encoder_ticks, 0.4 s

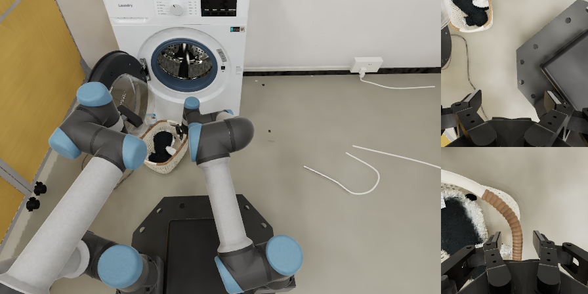R joints -168 -24 66 -132 -79 35, 725 94 145, -3 20 -98, -39 -91 -17, 45. L joints -204 -116 116 -90 -90 18, 333 247 609, 0 -1 -100, -66 -75 1, 85. Camera -182 -39 1388, 56 -4 -83, -6 -100 0
139,1770,2803,543,1154,2446,45,-274,725,3366,1027,1020,2248,85

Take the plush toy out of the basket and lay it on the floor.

144,1795,2787,533,1151,2450,34,-274,725,3366,1027,1020,2248,85
